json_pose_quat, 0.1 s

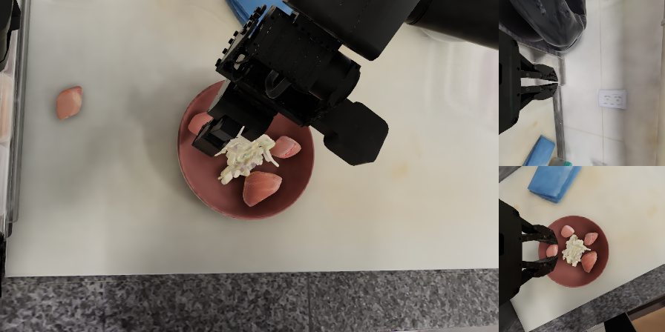R 323 -14 47, 1 0 -100, -85 53 -1, 29. L 487 231 188, 95 -13 -28, -14 -99 -2, 4. Camera 147 193 716, 17 -35 -92, -6 -94 34
{"right": {"position": [0.323, -0.014, 0.047], "rotation": [0.004, -0.485, 0.874, -0.004], "gripper": 0.029}, "left": {"position": [0.487, 0.231, 0.188], "rotation": [0.036, 0.798, -0.060, 0.599], "gripper": 0.004}}

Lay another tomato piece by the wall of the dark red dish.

{"right": {"position": [0.320, -0.013, 0.036], "rotation": [0.001, -0.485, 0.874, -0.001], "gripper": 0.042}}
